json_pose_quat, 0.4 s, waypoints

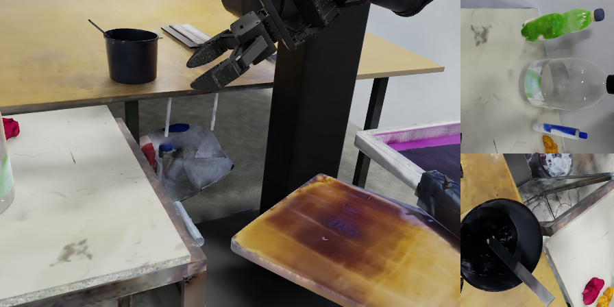R 111 -404 216, 33 55 -77, 87 -50 0, 95. L 272 333 232, 79 -24 -57, -29 -96 1, 95. Camera 540 1064 524, -40 -79 -47, -91 42 6
{"right": {"position": [0.111, -0.404, 0.216], "rotation": [0.169, -0.814, -0.470, -0.297], "gripper": 0.095}, "left": {"position": [0.272, 0.333, 0.232], "rotation": [0.071, 0.877, -0.127, 0.458], "gripper": 0.095}}

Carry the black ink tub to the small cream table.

{"right": {"position": [0.106, -0.386, 0.200], "rotation": [0.171, -0.814, -0.470, -0.296], "gripper": 0.081}}
